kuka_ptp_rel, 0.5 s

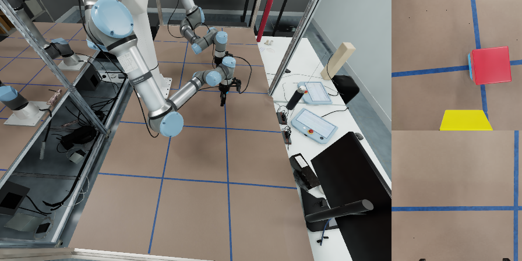R joints 50 -58 97 -96 122 50, 551 -275 151, -1 0 -100, -1 -100 0, 87. L joints -38 -146 -81 -83 -114 -56, 523 40 140, 0 1 -100, -10 -100 -1, 51. Camera 423 -1130 1006, -4 57 -82, 100 7 0

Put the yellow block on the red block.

R: GRIP(87.6)
L: PTP_REL {A1 -2.56, A2 -6.14, A3 5.62, A4 1.38, A5 -1.72, A6 -0.70}
L: GRIP(10.2)
